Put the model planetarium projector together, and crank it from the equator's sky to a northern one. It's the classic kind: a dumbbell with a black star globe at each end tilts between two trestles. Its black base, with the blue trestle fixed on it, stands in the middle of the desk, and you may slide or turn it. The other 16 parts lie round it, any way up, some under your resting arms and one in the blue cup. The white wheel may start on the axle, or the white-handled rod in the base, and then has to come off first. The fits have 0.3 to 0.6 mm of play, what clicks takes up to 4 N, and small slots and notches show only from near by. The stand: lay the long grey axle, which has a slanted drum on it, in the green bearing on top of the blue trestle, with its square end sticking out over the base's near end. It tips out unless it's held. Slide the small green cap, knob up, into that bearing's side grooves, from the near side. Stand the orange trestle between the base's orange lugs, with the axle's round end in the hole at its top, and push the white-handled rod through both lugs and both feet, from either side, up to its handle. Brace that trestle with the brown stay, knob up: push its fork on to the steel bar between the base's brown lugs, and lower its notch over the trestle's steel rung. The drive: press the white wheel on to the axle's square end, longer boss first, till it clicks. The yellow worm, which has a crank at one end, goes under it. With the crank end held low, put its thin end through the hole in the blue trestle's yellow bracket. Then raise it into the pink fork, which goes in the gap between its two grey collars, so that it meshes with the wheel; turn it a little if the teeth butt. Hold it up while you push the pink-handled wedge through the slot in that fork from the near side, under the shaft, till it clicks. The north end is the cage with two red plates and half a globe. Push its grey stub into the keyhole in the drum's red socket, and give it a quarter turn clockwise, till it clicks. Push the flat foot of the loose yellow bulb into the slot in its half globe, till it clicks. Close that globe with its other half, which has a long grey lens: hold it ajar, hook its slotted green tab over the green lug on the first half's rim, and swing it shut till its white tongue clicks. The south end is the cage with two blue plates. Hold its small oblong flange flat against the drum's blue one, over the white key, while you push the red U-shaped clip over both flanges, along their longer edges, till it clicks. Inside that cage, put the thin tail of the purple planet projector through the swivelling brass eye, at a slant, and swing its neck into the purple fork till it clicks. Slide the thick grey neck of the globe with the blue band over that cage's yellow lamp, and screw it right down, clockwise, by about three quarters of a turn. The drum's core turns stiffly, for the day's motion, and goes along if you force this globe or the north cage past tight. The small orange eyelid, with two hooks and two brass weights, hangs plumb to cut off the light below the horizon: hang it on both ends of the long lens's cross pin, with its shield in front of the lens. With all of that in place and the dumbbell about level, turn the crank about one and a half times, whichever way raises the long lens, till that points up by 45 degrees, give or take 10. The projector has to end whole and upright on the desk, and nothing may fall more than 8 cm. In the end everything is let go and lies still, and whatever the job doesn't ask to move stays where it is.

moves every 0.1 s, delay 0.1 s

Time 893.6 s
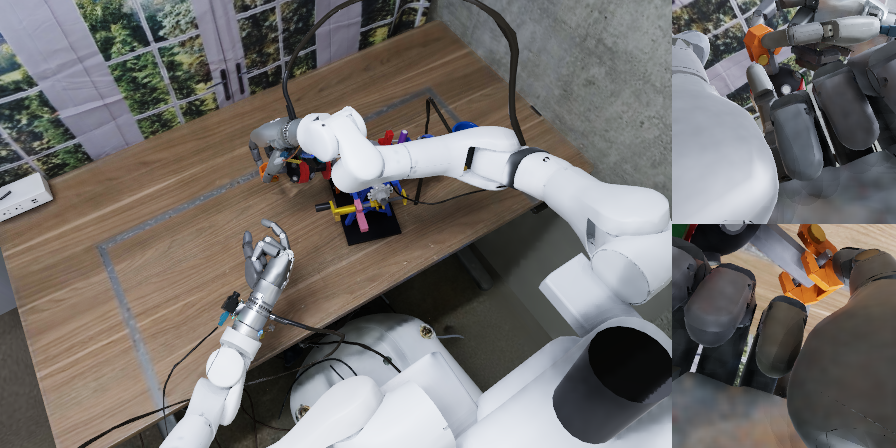C561 R461714403486598487528492404021e572681387 L458725375449484584579452539033e444684249

hold
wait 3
R500501499500499500490
R500502499
R500502499
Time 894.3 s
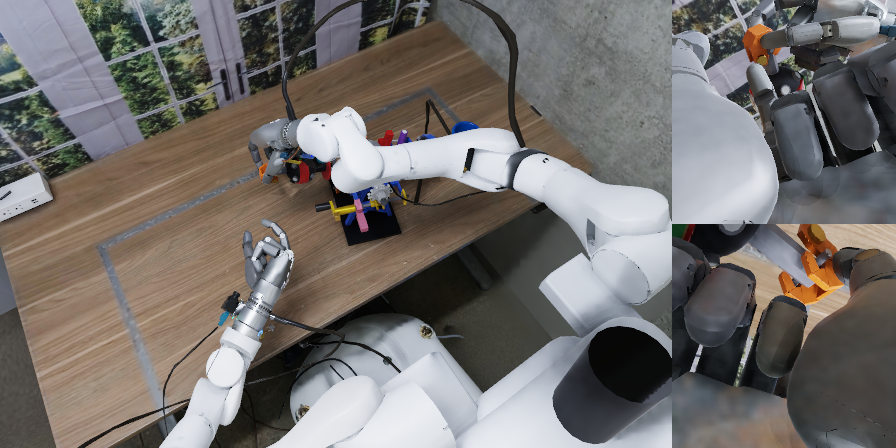C561 R461715402487598487529491405021e572682387 L458725375449484584579452539033e444684249

R500502499
R500502498
R500503498
R500502498
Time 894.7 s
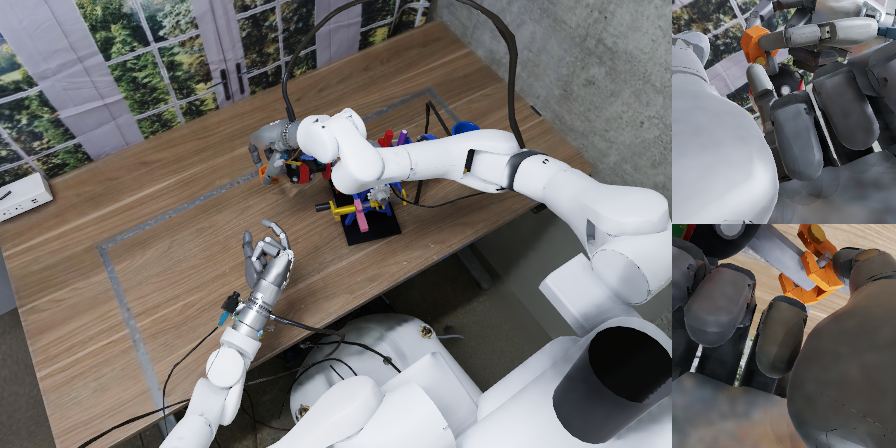C561 R461715402486598487529491405021e572683386 L458725375449484584579452539033e444684249

R500501498
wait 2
R500501499500499500514
R499501499500499500505
R499501500500500500518
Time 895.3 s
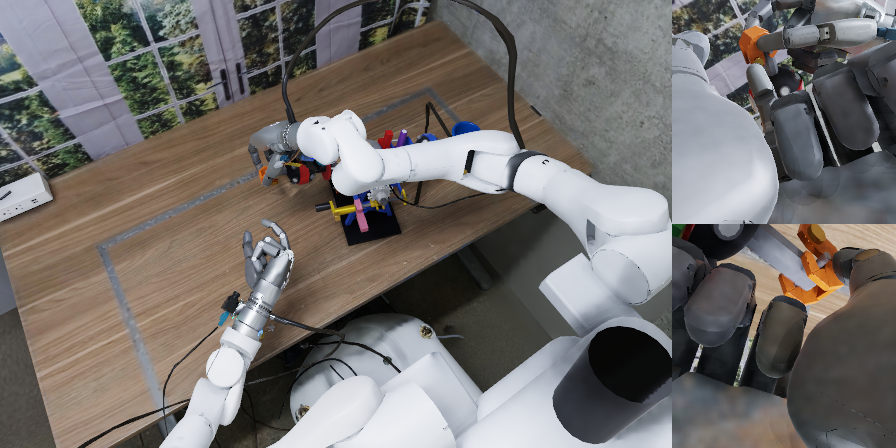C561 R461716402487598487530491405025e572683386 L458725375449484584579452539033e444684249

R500500501500500500514
R500500500500500501507
hold
hold
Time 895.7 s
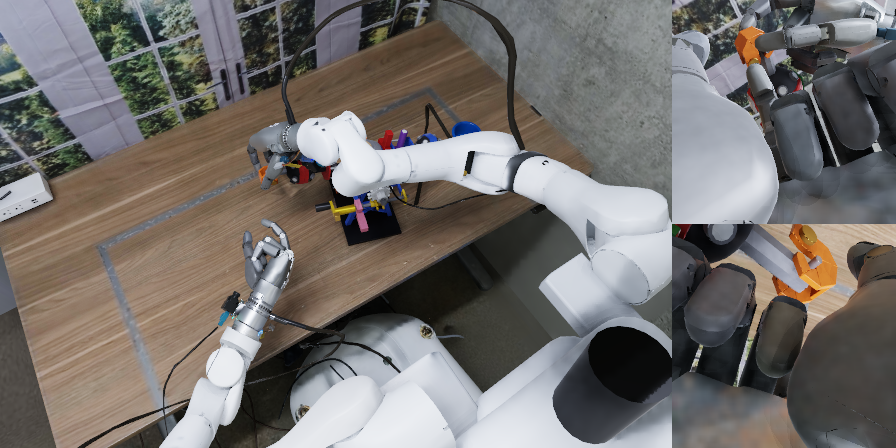C561 R461716401486598487530491405036e572683386 L458725375449484584579452539033e444684249

R500499503
R500499503
hold
hold
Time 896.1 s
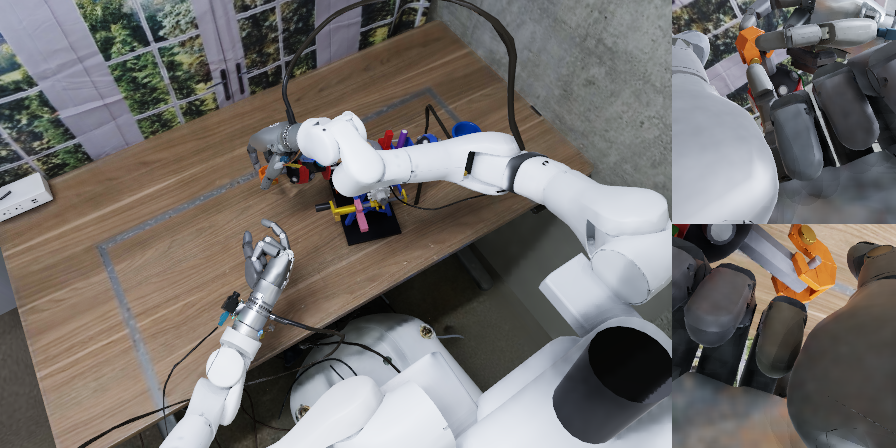C561 R461716401486598487530492405036e572683386 L458725375449484584579452539033e444684249

hold
R496495499
R492490497
R488478494
R488470494
R497464499 L502499498499500498500
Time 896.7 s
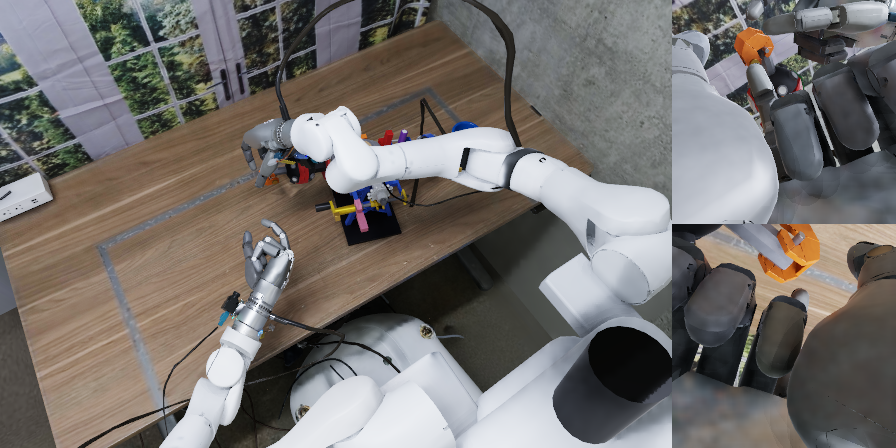C561 R458711400486598486530491405036e569679386 L458725375449484584579452539033e444684249

R507464504 L504498497498501495500
R512464506 L506498495497501494500
R507476503e504475511 L505499497498501496500
R512479504e510476513 L507499497497501494500
